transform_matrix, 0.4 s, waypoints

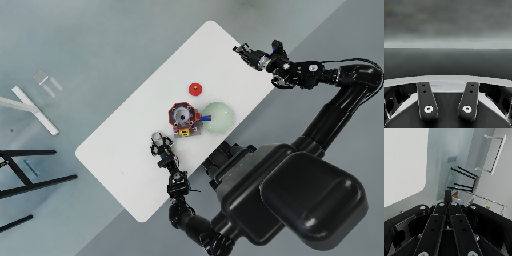R 470 -366 315, 87 0 -50, 49 17 85, 0. L 470 200 28, 95 -18 -26, 19 98 0, 51. Camera 274 85 1173, 8 -6 -99, -69 -73 -1
right matrix: -0.081 0.495 0.865 0.470 0.986 0.167 -0.003 -0.366 -0.146 0.853 -0.501 0.315; gripper: 0.000
left matrix: -0.253 0.189 0.949 0.470 0.047 0.982 -0.183 0.200 -0.966 -0.001 -0.257 0.028; gripper: 0.051

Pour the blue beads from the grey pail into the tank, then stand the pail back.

right matrix: -0.084 0.494 0.866 0.470 0.986 0.169 -0.001 -0.366 -0.147 0.853 -0.501 0.315
left matrix: -0.268 0.183 0.946 0.469 0.039 0.983 -0.179 0.201 -0.963 -0.011 -0.270 0.026; gripper: 0.011
